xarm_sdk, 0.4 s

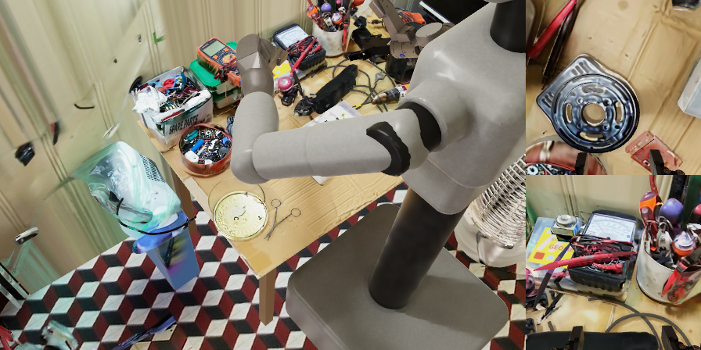R 468 -232 159, 80 12 -58, 15 -99 1, 70. L 488 122 91, 9 -8 -99, -92 -39 -5, 57. Camera -252 703 1239, 43 -35 -83, -63 -77 1
right.set_servo_cartesian([468.2, -231.5, 159.0, 179.2, -54.3, 9.4])
right.set_gripper_position(850)
left.set_servo_cartesian([488.1, 122.5, 91.4, -176.8, -6.0, -67.6])
left.set_gripper_position(694)

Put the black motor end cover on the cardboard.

left.set_servo_cartesian([494.4, 114.1, 75.1, -178.6, -1.7, -73.0])
left.set_gripper_position(689)
